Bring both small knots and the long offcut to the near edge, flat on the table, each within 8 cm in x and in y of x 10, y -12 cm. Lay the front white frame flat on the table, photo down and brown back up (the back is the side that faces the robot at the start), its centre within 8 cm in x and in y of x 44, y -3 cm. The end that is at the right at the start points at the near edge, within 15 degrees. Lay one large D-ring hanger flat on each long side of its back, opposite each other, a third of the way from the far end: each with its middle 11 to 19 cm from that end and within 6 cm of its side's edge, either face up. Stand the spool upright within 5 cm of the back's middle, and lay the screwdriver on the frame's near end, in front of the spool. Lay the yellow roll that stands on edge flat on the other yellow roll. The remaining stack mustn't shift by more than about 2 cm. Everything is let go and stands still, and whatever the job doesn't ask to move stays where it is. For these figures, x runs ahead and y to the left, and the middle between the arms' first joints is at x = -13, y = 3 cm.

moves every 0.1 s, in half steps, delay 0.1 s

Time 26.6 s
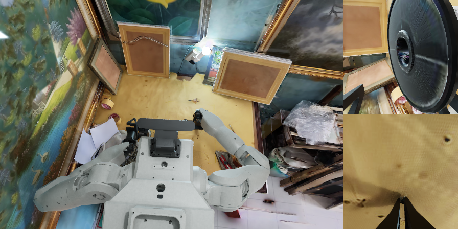C561 R546824400500600500500500600005e612760313 L438795395505537593498593463089e359754272

R512480442501478498500
R512496433499476497500
R507506422498476499500
R505502426498476499500
R507500430500476500500
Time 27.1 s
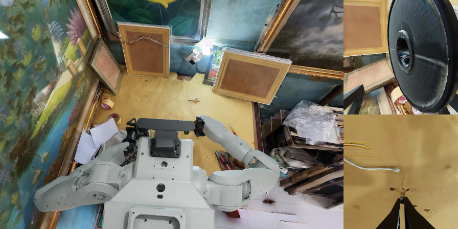C561 R547822384500600500479500598005e621755305 L438795395505537593498593463089e359754272

R510496433500474500500
R512498430499474497500
R510500429499476497500
R506498431500476500500
R507498430500476500500
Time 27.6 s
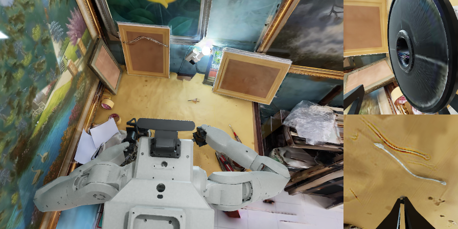C561 R547821368500600500458500591005e628750297 L438795395505537593498593463089e359754272

R511498432501476498500
R509498431499476497500
R508496432498476499500
R506496459500484500500
R507498465501488498500
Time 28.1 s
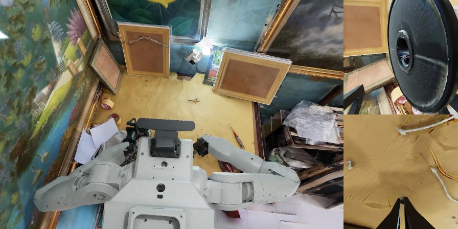C561 R548821352500600500441500581005e634745290 L438795395505537593498593463089e359754272

R506500464501486498500
R502498462500484500500
R506500471498490499500
R506506483501494498500
R503512488
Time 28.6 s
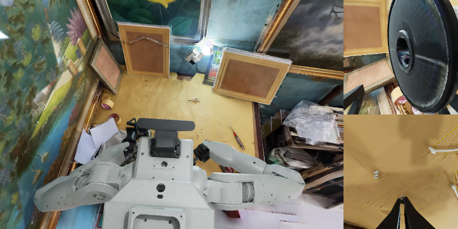C561 R549822346501600500434500575005e636742287 L438795395505537593498593463089e359754272

R502512489500496500500
R503514488
R502512492500496500500
R505512491
R503510490
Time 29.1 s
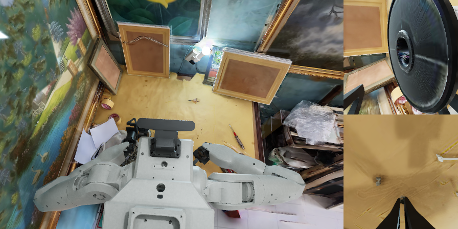C561 R548825343500600501432499573005e637742286 L438795395505537593498593463089e359754272

R503506495501498498517
R503504499501498498517
R502502501500498500511
hold
hold
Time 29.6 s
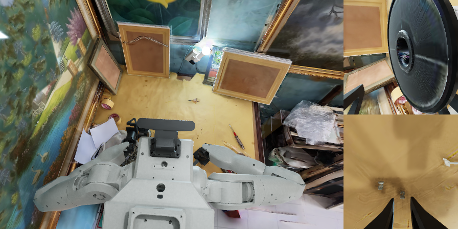C561 R549826343500600501431500573021e637742286 L438795395505537593498593463089e359754272

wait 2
R497472510500494500511
R493444519500488500511
R487456537500476500507
R482478564504468500500
R480496568503468499500
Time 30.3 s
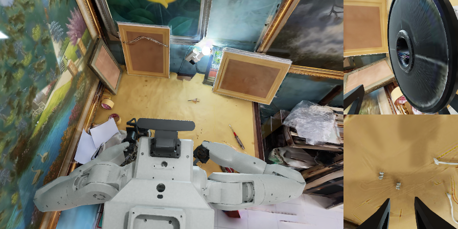C561 R547820347500600499421500561031e636742289 L438795395505537593498593463089e359754272

R474498563502468501500
R476498560502466501500
R479498562503466499500
R478496559503470499500
R480494553502476501500
